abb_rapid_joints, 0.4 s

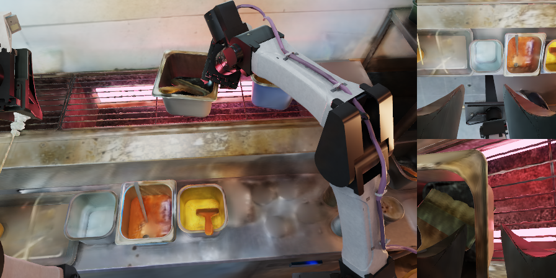R joints 29 125 117 -42 11 41, 493 -25 304, 64 15 -75, -16 -94 -31, 40. L joints 10 87 112 -88 6 9, 278 329 456, 47 -3 -88, 0 -100 3, 46. Camera -63 19 850, 56 -3 -83, -5 -100 0
T_ROB_R: MoveAbsJ [29.3,124.5,116.9,-42.0,10.7,41.0], vmax, fine, tool0;
T_ROB_R: g_MoveTo 40.0;
T_ROB_L: MoveAbsJ [10.4,86.5,111.7,-88.0,6.3,8.5], vmax, fine, tool0;
T_ROB_L: g_MoveTo 46.3;

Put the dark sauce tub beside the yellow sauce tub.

T_ROB_R: MoveAbsJ [29.3,124.5,117.0,-42.1,10.9,40.8], vmax, fine, tool0;
T_ROB_R: g_MoveTo 0.0;
T_ROB_L: g_MoveTo 46.0;
